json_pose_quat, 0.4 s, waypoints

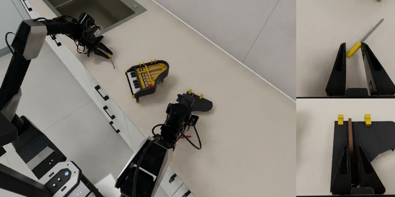R 501 -249 46, 92 16 -37, 17 -99 -1, 5. L 497 191 41, 22 -89 -39, -97 -24 0, 24. Camera 96 -385 750, 40 33 -85, 63 -77 -1
{"right": {"position": [0.501, -0.249, 0.046], "rotation": [0.050, -0.824, -0.069, -0.560], "gripper": 0.005}, "left": {"position": [0.497, 0.191, 0.041], "rotation": [0.342, 0.656, -0.514, 0.434], "gripper": 0.024}}

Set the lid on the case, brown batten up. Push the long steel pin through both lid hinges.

{"right": {"position": [0.513, -0.202, 0.140], "rotation": [0.103, -0.816, -0.159, -0.546], "gripper": 0.000}, "left": {"position": [0.419, 0.196, 0.085], "rotation": [0.247, 0.721, -0.519, 0.387], "gripper": 0.000}}
